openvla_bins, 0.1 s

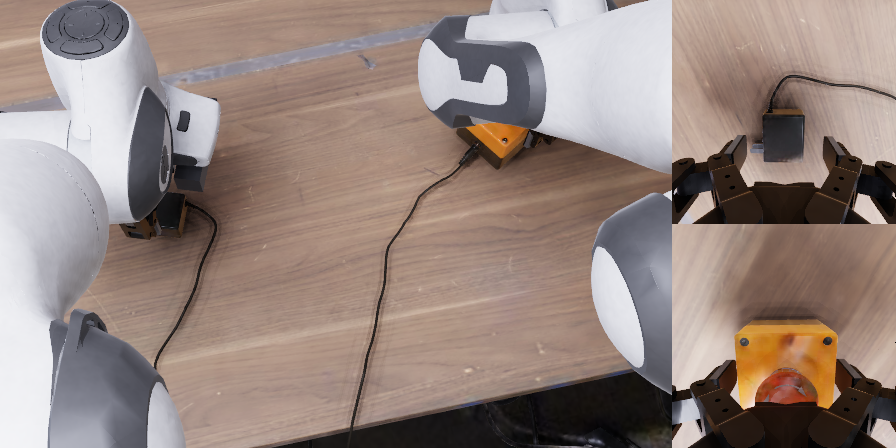R 197 -129 1133, 0 38 92, 69 67 -28, 85. L -199 -31 1067, 0 39 92, -13 91 -38, 68. Camera 1046, 0 -38 -93

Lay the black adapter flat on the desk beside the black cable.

128 126 123 128 128 128 254 128 132 137 128 128 128 204
